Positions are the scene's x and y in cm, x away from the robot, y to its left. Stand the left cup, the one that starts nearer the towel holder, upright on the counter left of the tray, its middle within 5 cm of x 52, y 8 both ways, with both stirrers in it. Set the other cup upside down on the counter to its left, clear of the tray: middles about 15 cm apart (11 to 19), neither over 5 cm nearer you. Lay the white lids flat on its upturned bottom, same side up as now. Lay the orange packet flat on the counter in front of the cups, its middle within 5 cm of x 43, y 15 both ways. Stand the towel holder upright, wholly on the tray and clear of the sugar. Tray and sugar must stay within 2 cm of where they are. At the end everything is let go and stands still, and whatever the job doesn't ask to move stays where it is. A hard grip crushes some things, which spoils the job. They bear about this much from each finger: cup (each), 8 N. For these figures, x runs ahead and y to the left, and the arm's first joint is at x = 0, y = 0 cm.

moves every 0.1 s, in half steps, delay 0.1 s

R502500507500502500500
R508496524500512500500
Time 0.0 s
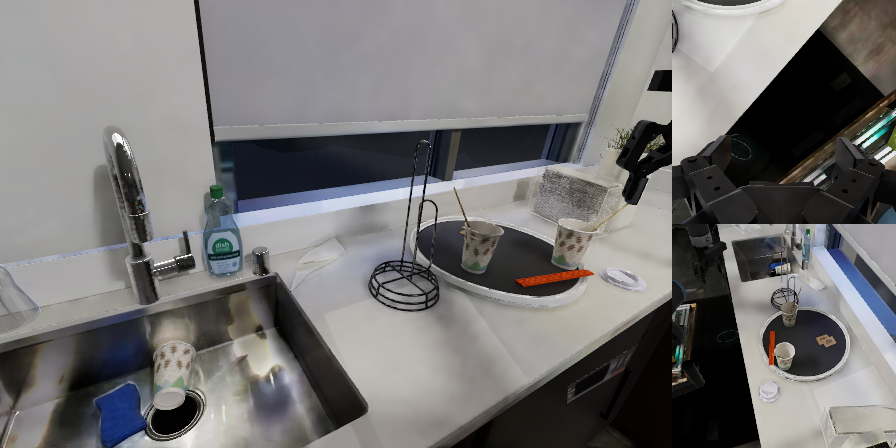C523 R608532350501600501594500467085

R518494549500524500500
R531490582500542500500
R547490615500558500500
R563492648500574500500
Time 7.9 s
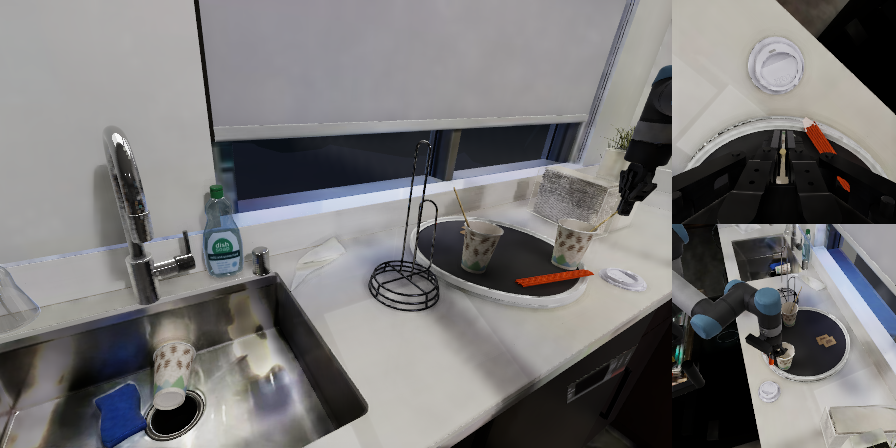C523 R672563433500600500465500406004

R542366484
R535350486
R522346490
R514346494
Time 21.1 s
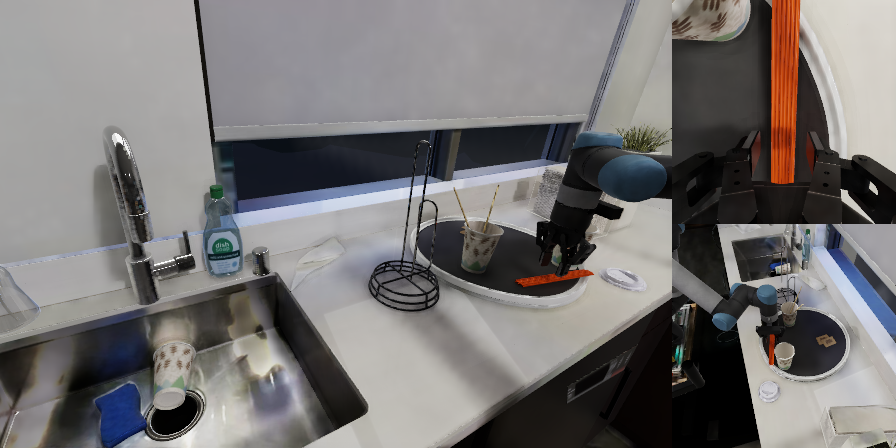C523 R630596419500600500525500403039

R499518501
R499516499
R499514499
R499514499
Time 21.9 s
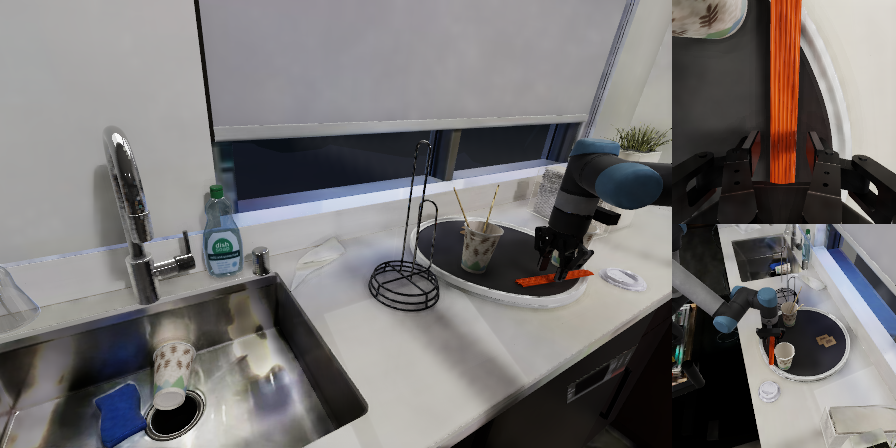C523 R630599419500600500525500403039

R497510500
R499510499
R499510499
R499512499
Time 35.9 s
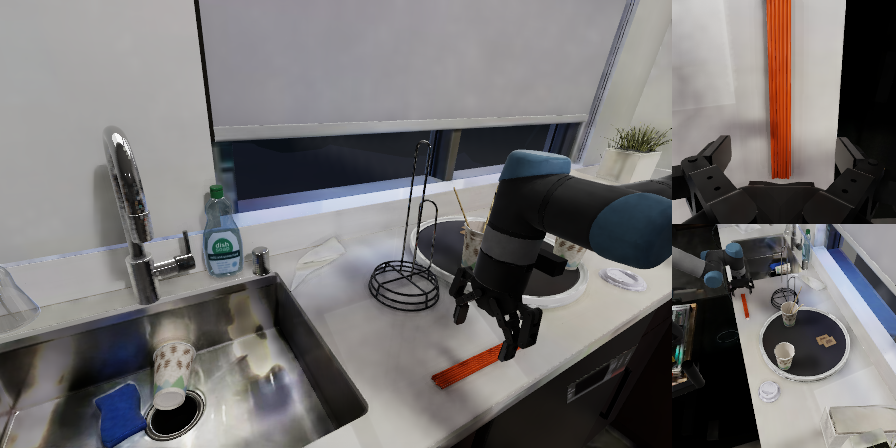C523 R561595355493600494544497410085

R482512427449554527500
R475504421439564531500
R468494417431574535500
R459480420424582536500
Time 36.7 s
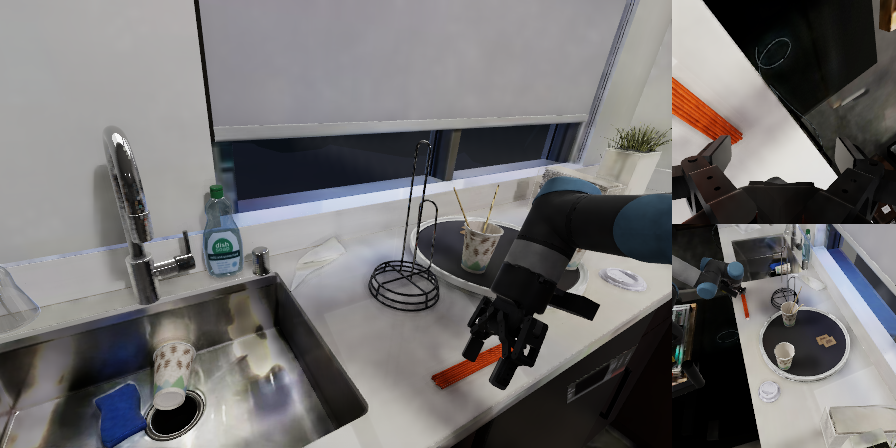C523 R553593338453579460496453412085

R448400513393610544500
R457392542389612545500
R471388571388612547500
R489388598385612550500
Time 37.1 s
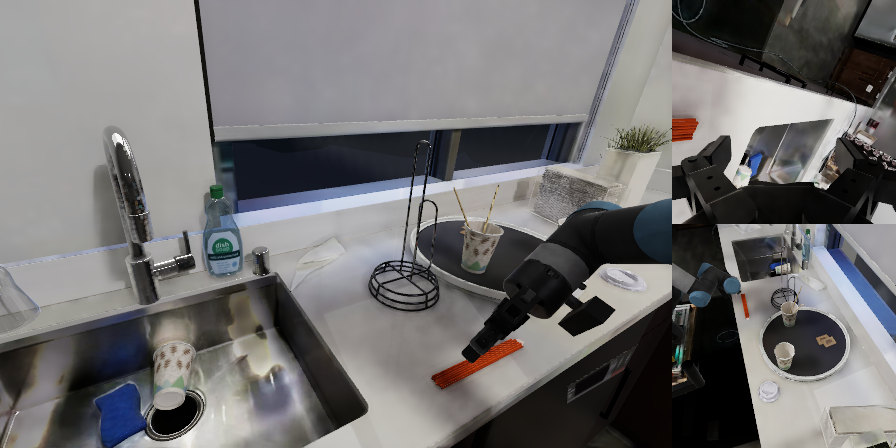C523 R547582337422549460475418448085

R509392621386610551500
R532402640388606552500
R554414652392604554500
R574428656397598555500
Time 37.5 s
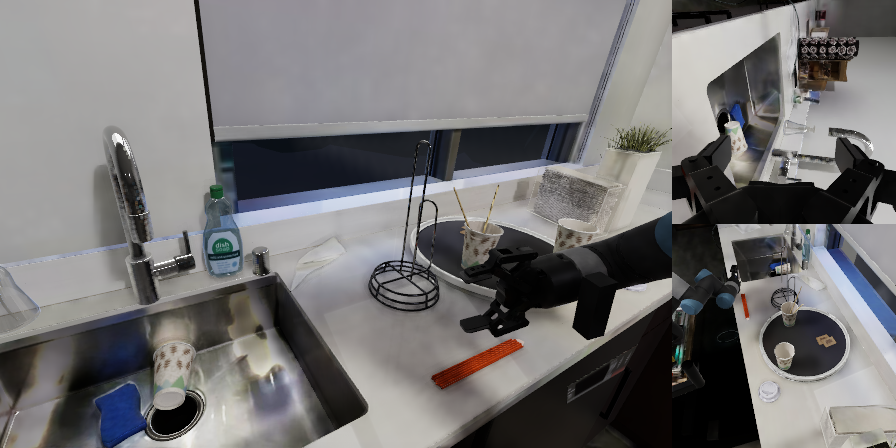C523 R546569350402517486483402503085

R591444655404594556500
R605458649411588554500
R613472637420580552500
R617484622430572547500
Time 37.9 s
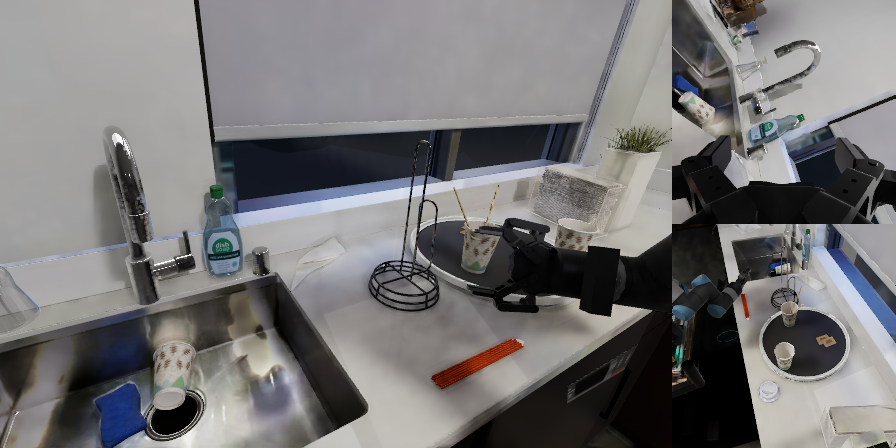C523 R556561369403496523514411543085

R611494603441564544500
R601502586451554536500
R584506565462544530500
R562506545471532523500
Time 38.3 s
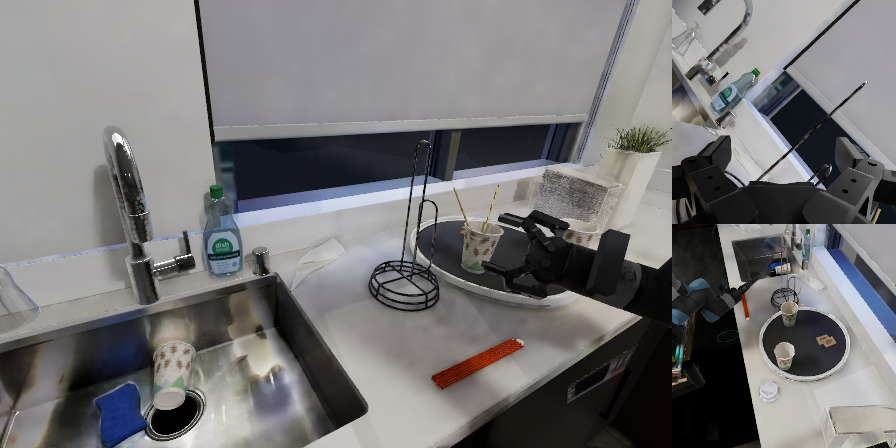C523 R569559382415488551543430557085

R542506528482520514500
R525504514489512509500
R515502508494506503500
R507502504
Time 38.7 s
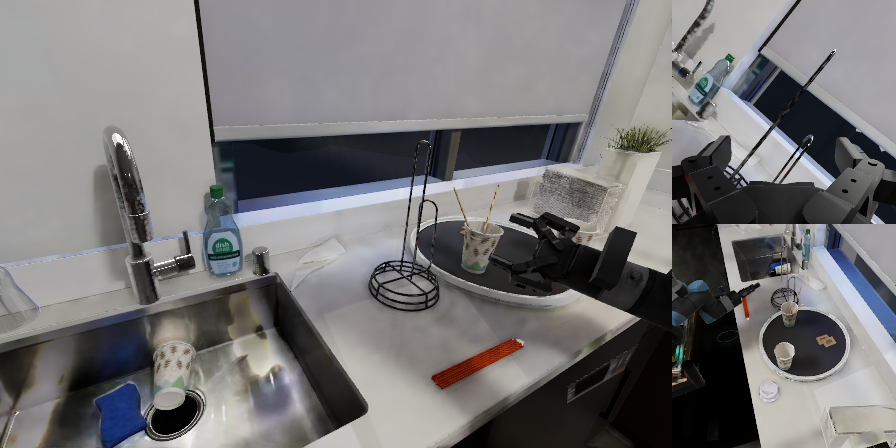C523 R574560387421488560554438558085

R504502501
hold
hold
hold
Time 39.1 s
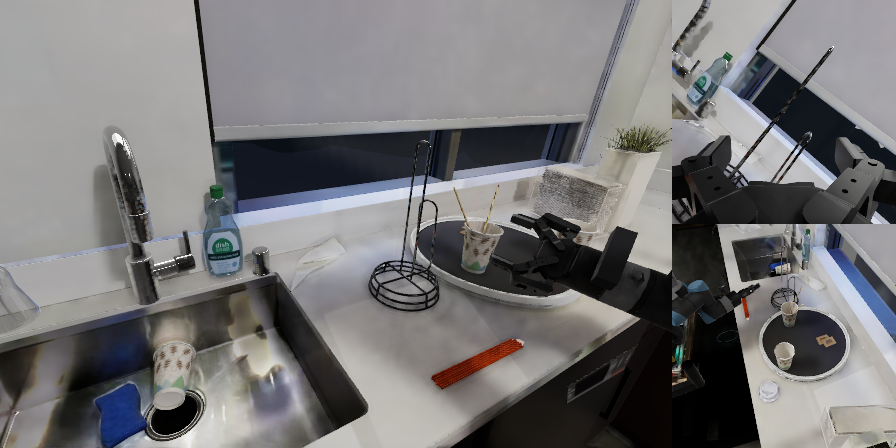C523 R575560387422488561554439558085

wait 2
R500500503500502503500
R504500514496506507500
R506502529492512512500
R511506548485518519500
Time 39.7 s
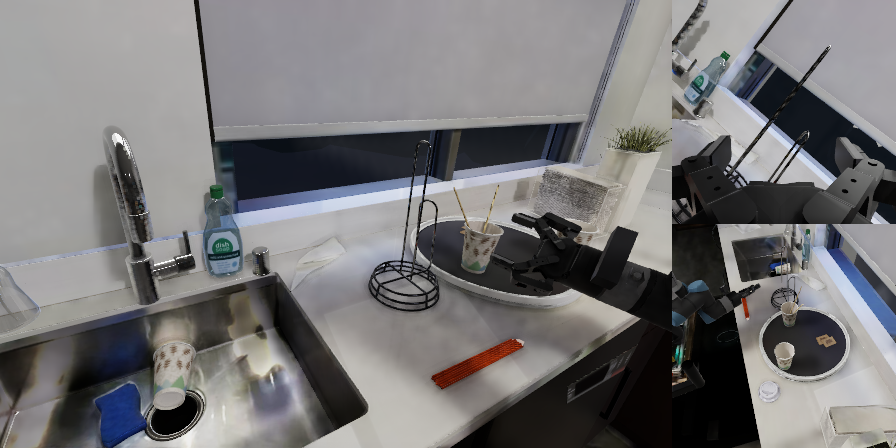C523 R575560388423487562556440557085

R516512566480524525500
R522520580475532531500
R527530592471538535500
R535542599467544540500
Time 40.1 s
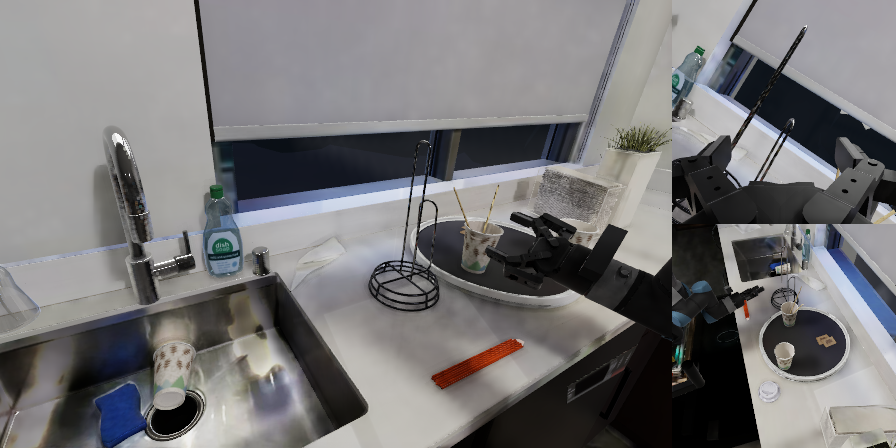C523 R577561395431485570567450555085

R538556601464548540500
R543568598462550542500
R544582591464552540500
R545590581464552537500
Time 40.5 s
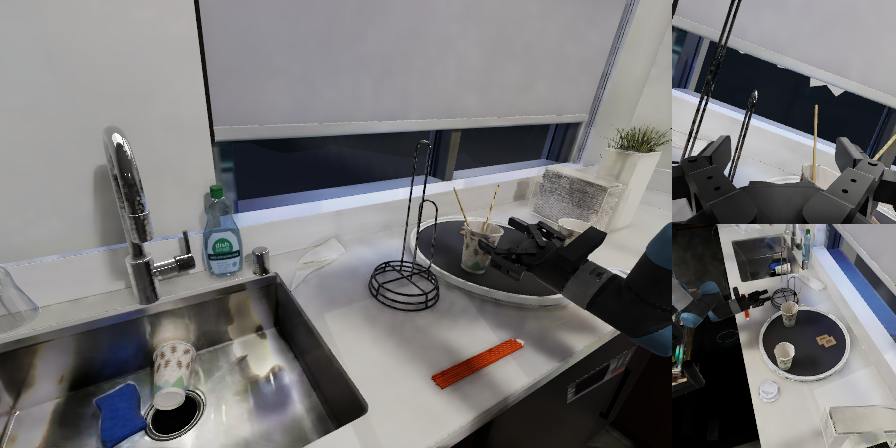C523 R582567407448486584584470546085

R545596570466552534500
R543598557469548531500
R539594543473546527500
R534586531477540522500
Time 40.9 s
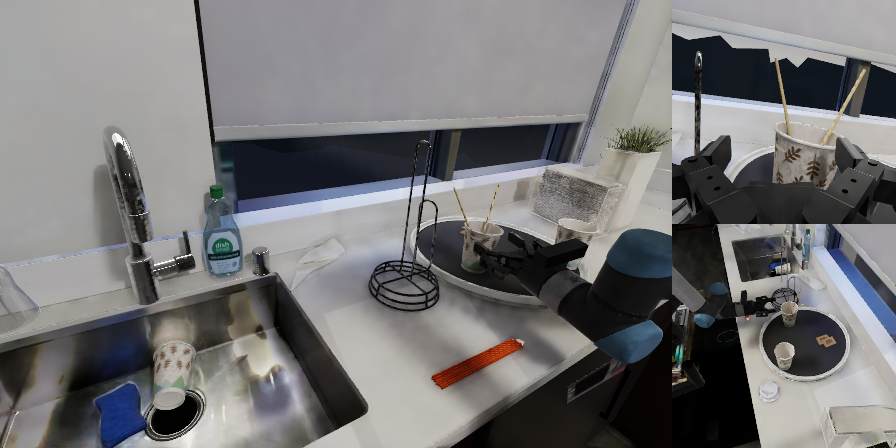C523 R588577416470492595595489529085

R527572521481532518500
R519556512486524512500
R510536507490514508500
R504522504495508506500
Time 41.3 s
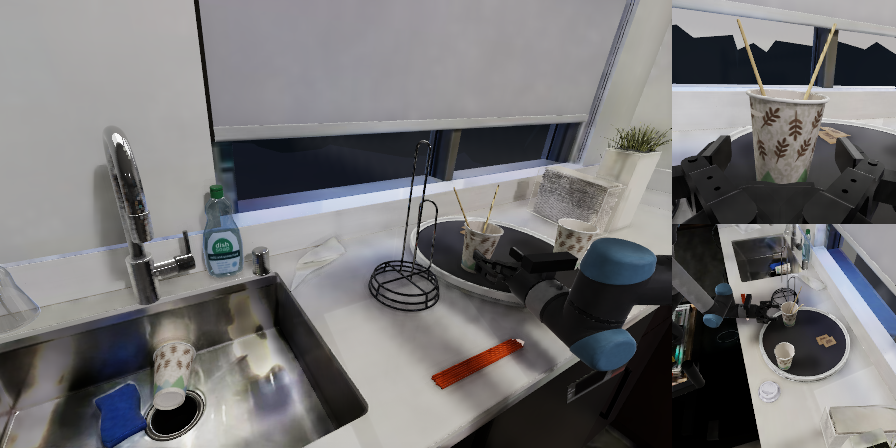C523 R592586419485498599599498515085

R501512501
R499508501
R497506500
R497504500
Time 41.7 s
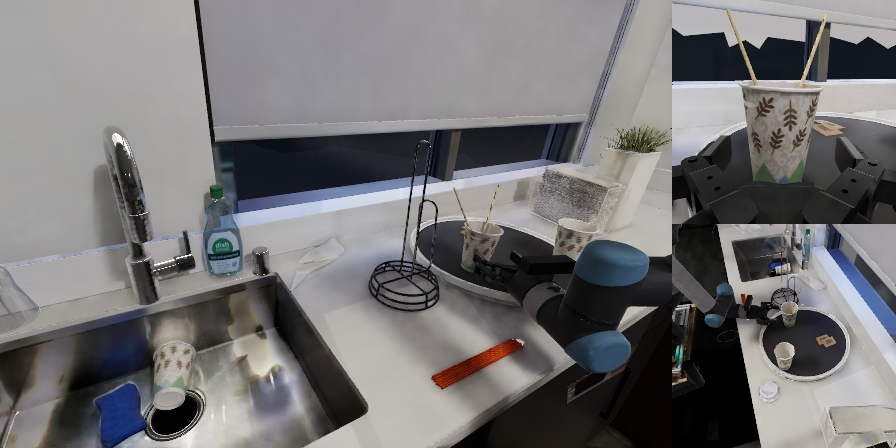C523 R593588419487500599599500513085

R497502500
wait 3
R498502511
R495504523
R493506534
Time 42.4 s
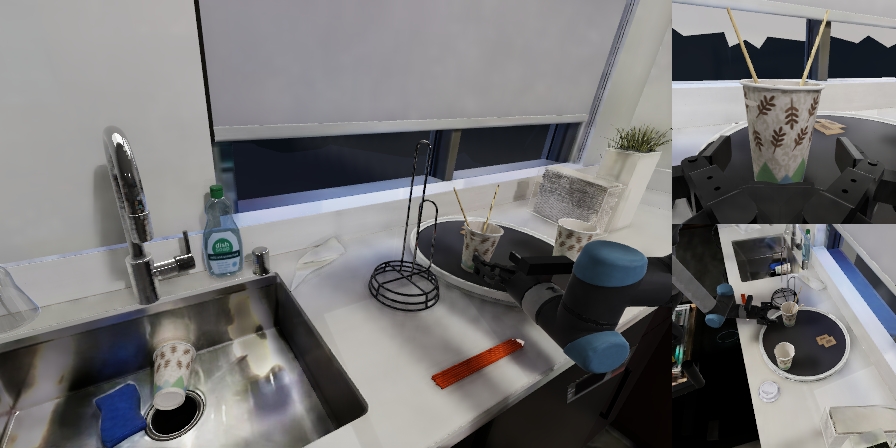C523 R592588420487500599599501513085

R492508541
R492508544
R495508544
R495508541
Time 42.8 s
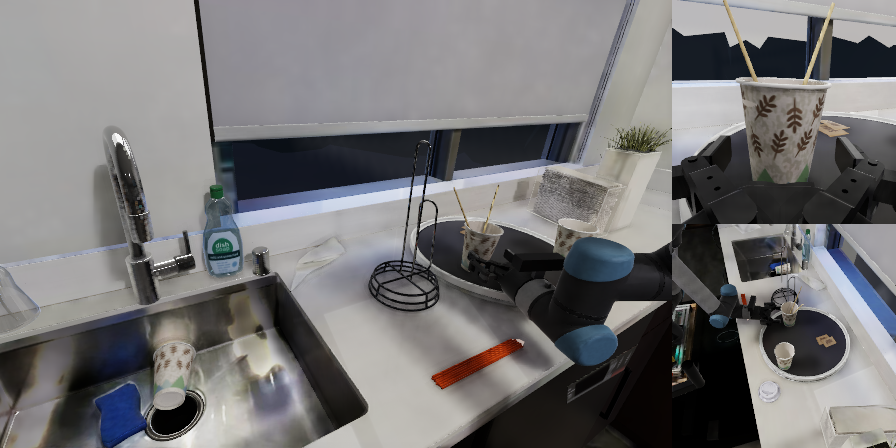C523 R591589424487500599599501513085

R497506533
R497504530
R497504527
R497504527
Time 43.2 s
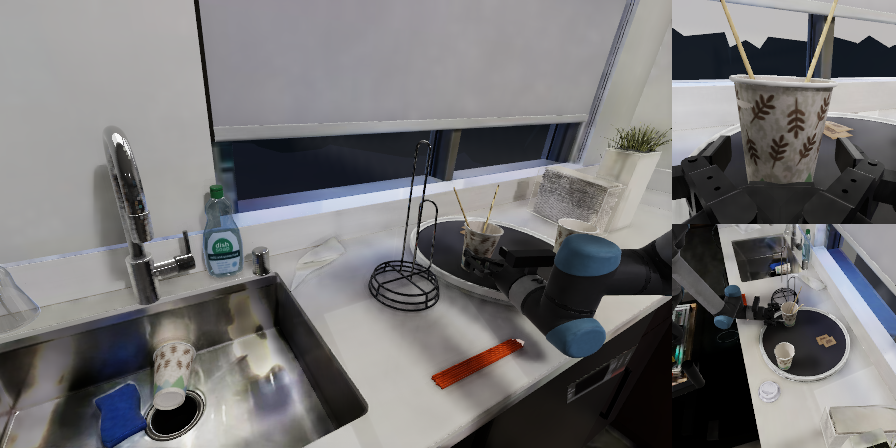C523 R591590429487500599599501513085

R498504526
R497504524
R498504523
R498504520
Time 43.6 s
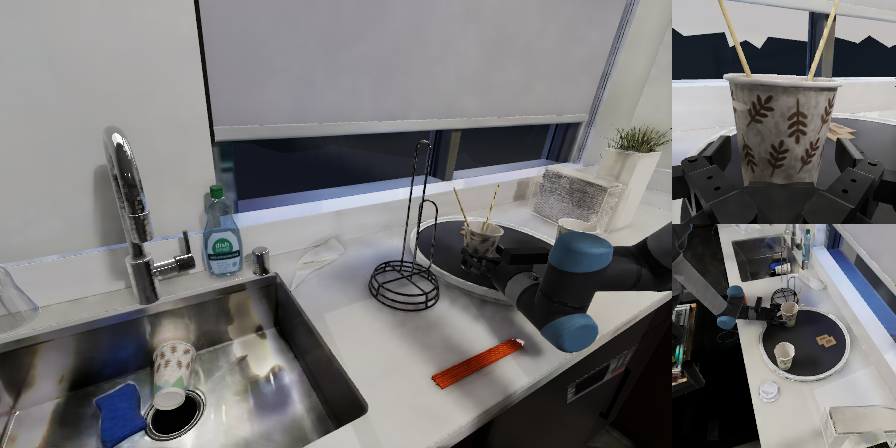C523 R590590432487500599599501513085

R498504517
R499504516
R499504516
R499504513
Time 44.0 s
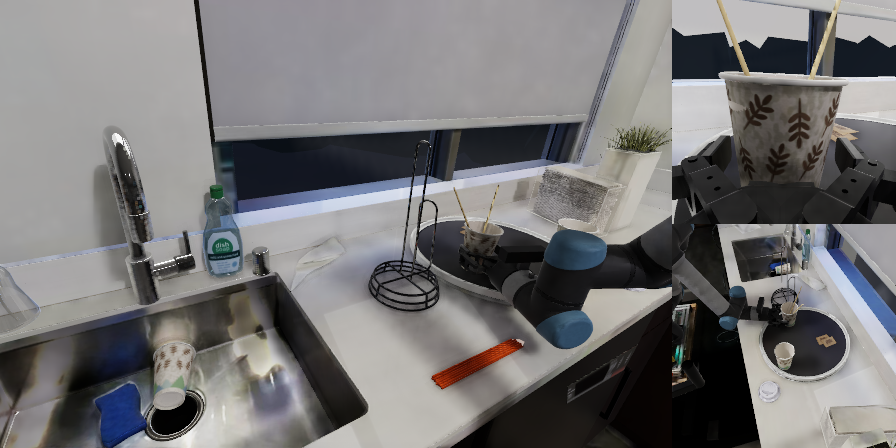C523 R590591434487500599599501513085

R499502513
R499502510
R499502510
R500502508
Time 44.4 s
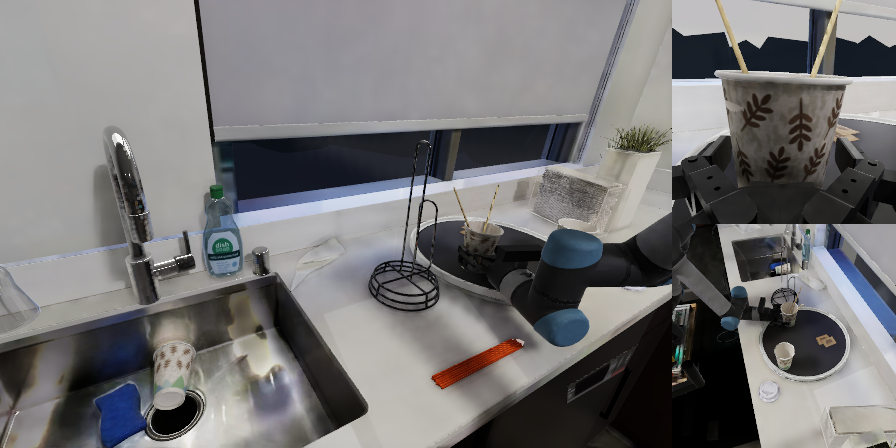C523 R590591436487500599599501513085

R500502508
R500502508
R500502508
R500502508
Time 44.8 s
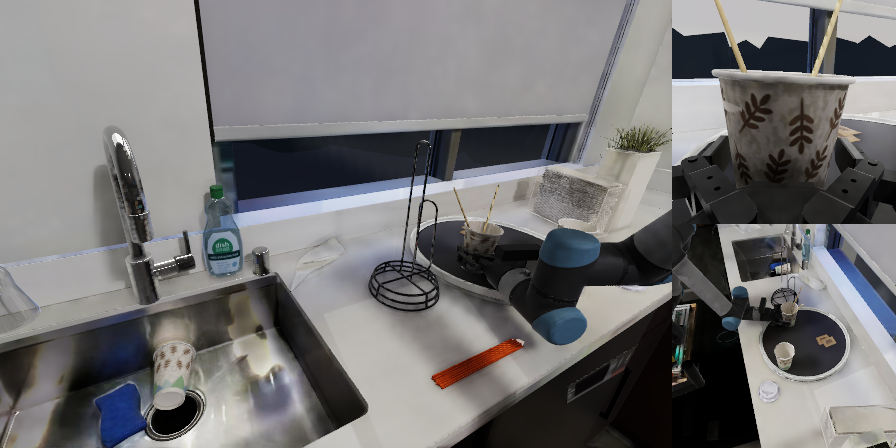C523 R589591437487500599599501513085

R500502508
R500502508
R500502508
R500502508
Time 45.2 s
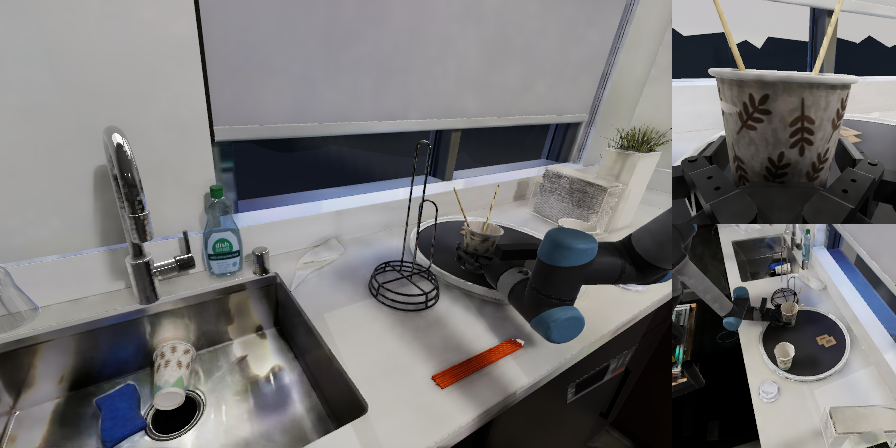C523 R589591438487500599599501513085

R500502506
hold
hold
hold
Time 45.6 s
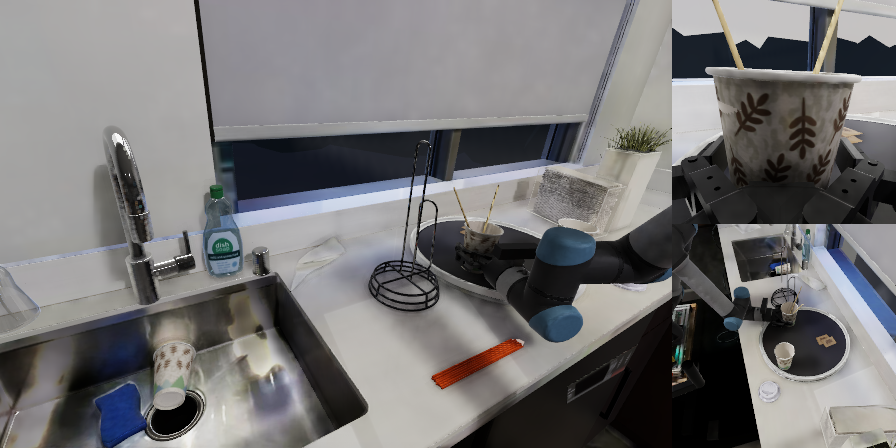C523 R589592439487500599599501513085

hold
R500500500499500499483
R500500500499500499483
R500500500500500500483
hold
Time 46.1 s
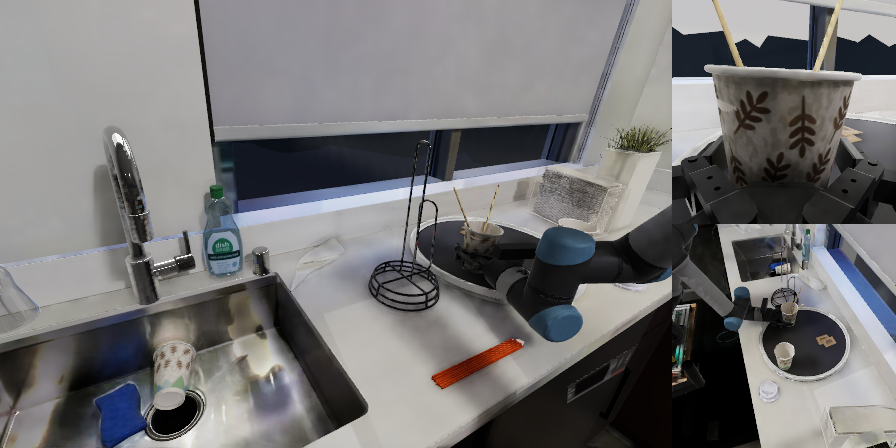C523 R589592439487501599599501513081

R500496500501500499491
hold
hold
hold
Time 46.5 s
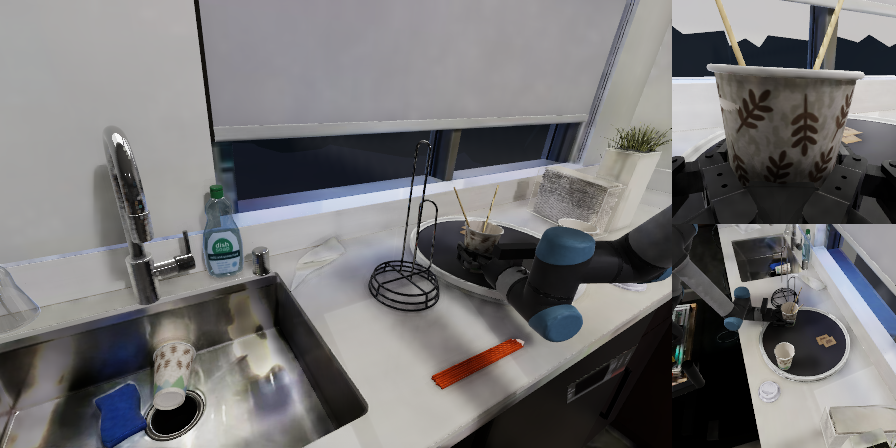C523 R589592439487500599599500513068

hold
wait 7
R500502500500500500508
R500502500500500500508
R500502500500500500508
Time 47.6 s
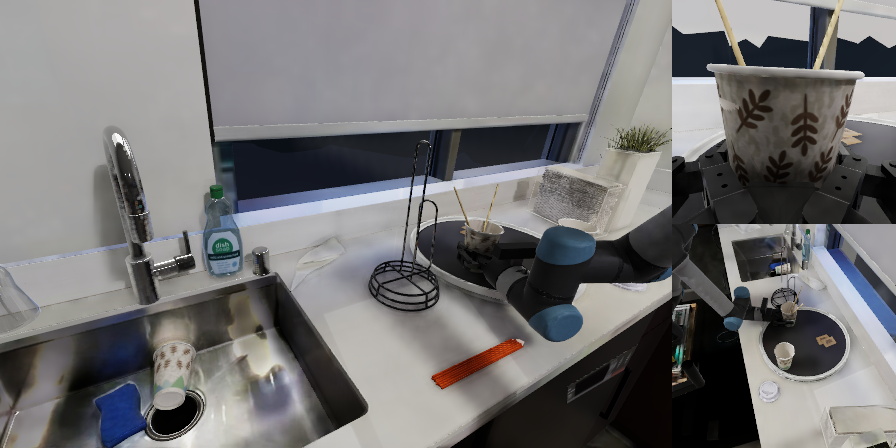C523 R589591439487500599599500513068

R500502500500500500508
hold
hold
hold
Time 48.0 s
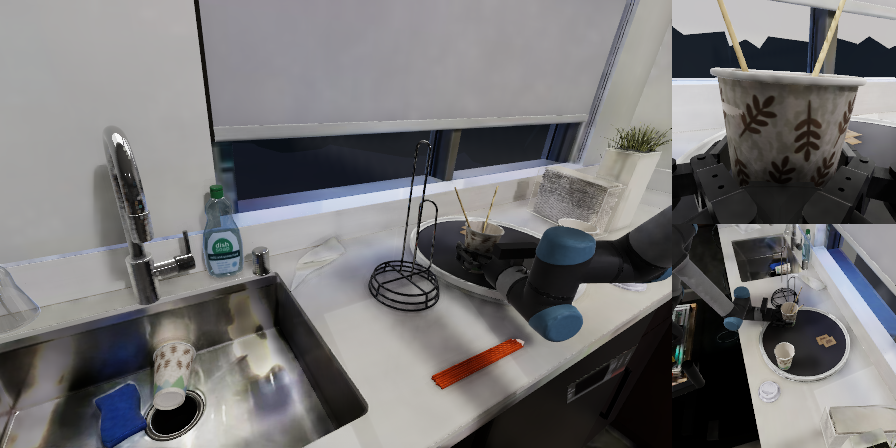C523 R589591439487500599599500513076

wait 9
R500500500500500500491
R500500500500500500491
R500500500500500500491
hold
